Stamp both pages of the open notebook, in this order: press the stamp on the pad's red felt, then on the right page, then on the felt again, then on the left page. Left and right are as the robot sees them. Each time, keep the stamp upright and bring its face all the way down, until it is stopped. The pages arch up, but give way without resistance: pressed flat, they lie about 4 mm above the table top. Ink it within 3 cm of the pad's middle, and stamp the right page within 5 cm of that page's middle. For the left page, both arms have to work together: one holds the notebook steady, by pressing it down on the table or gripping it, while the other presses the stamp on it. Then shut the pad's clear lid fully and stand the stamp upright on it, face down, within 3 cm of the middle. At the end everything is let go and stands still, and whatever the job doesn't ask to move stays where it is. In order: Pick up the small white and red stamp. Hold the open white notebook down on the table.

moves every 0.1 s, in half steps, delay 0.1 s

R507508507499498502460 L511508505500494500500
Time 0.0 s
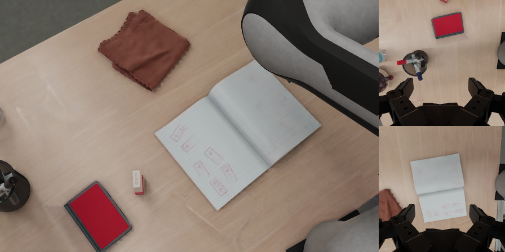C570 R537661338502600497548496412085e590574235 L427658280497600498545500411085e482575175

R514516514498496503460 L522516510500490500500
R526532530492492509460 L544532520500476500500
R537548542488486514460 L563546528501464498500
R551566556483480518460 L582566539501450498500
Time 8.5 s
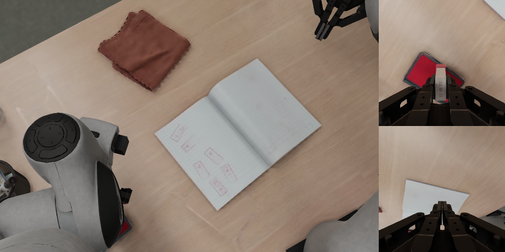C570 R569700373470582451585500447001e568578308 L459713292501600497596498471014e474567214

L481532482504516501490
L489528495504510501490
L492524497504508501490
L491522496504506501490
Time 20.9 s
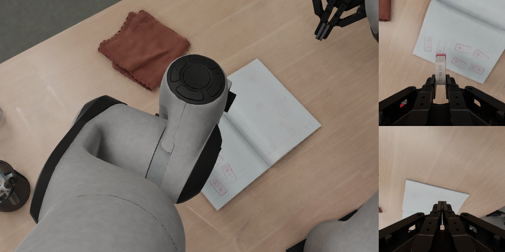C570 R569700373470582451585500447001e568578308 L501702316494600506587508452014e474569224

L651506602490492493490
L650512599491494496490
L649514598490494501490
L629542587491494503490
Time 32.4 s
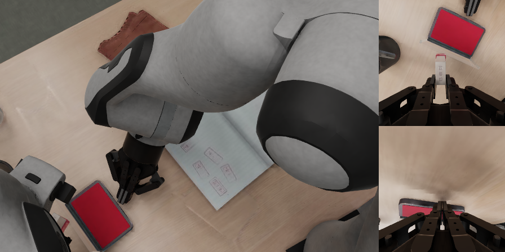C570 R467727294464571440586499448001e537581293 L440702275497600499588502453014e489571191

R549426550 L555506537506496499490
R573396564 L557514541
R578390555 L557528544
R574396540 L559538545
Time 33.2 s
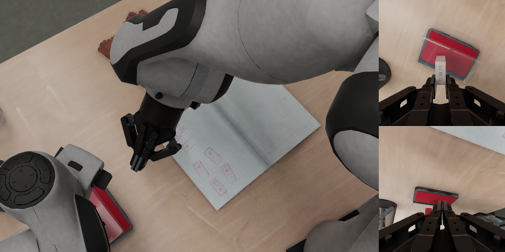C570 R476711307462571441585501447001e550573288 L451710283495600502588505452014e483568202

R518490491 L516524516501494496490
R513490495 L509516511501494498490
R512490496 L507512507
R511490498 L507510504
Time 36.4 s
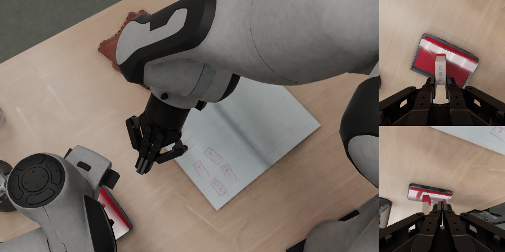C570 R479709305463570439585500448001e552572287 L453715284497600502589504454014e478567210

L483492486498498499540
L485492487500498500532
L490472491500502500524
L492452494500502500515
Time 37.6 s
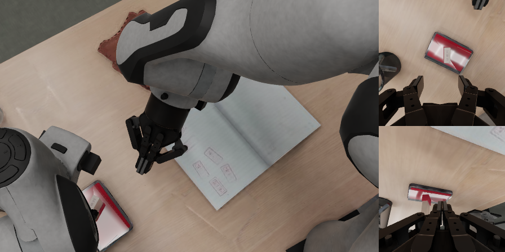C570 R479709305463570439585500448001e552572287 L449693284497600501590504457055e492574187

L509474490501506498500
L511482491499506497500
L511484491501504496500
L511484491
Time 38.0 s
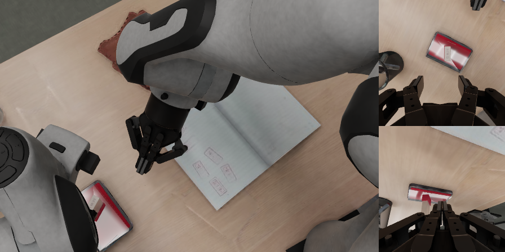C570 R479709305463570439585500448001e552572287 L449691283496600501590504457055e494575183

L510484492
L510484492
L510484492
L510484492
L510484492
L511484495
L508488498
L507492500
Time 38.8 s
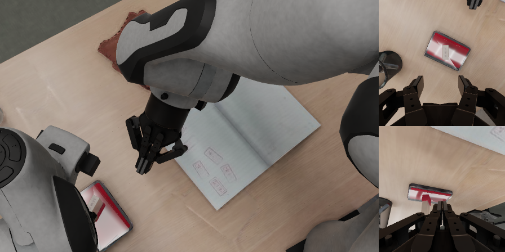C570 R479709305463570439585500448001e552572287 L450689283497600501590504456055e495576182

L507496500
L506500499
L507500500
L507500500
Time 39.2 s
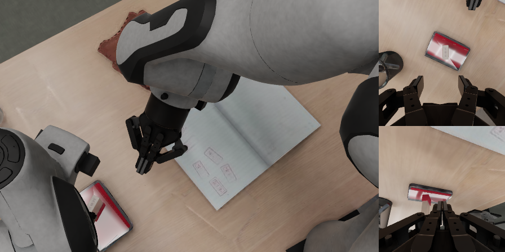C570 R479709305463570439585500448001e552572287 L450689283497600502589504455055e495577181

L507500500
L507500500
L507500500
L506500499
L504500501
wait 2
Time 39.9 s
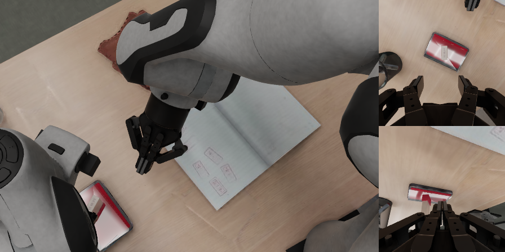C570 R479709305463570439585500448001e552572287 L450689283497600502589503455055e495577181

hold
hold
hold
hold
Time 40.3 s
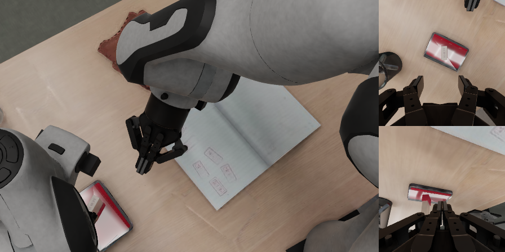C570 R479709305463570439585500448001e552572287 L451688283498600502589503455055e495577181

hold
hold
hold
hold
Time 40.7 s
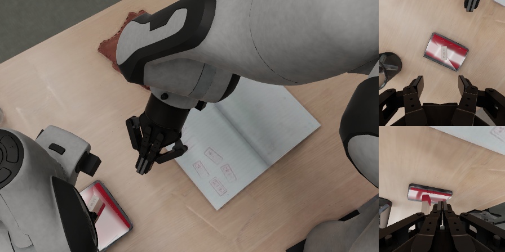C570 R479709305463570439585500448001e552572287 L451688283498600502589503455055e495577180

hold
hold
hold
hold
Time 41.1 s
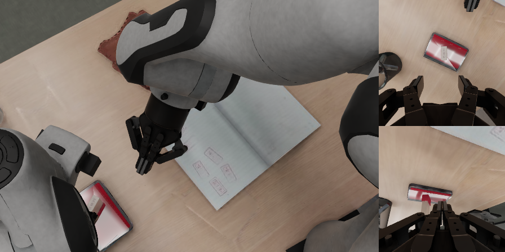C570 R479709305463570439585500448001e552572287 L451688283498600502589503455055e495577180

done
